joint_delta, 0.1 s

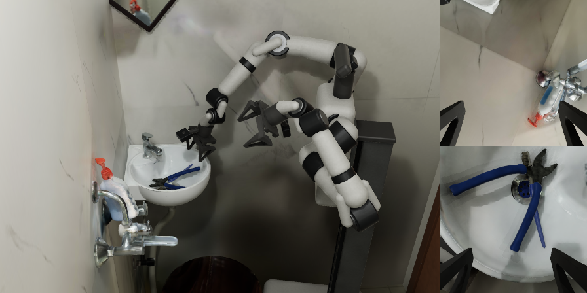R joints -102 7 -119 -70 116 29 -1, 488 -46 63, 32 10 -94, 68 -72 15, 76. L joints 41 74 126 -139 31 -36 -91, 277 245 363, 79 -2 -62, -30 86 -41, 89. Camera 159 1513 1181, 12 -82 -56, -99 -15 0

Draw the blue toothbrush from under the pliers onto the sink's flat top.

R542496480590387495341458
